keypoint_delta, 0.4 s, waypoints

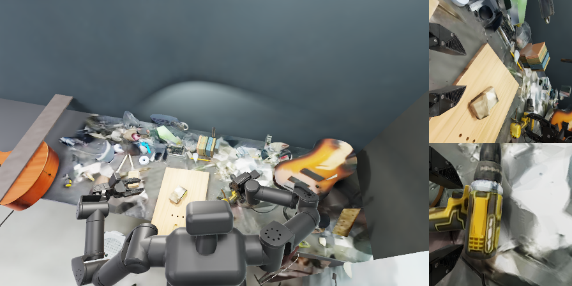R 177 1322 480, -2 100 4, 57 4 -82, 92. L -385 1194 492, 69 58 42, 53 -1 -85, 54. Camera 1354, 2 83 55, 100 -3 0

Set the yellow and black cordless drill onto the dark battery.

R500508500502501495497500503 L500500500503499496498499504
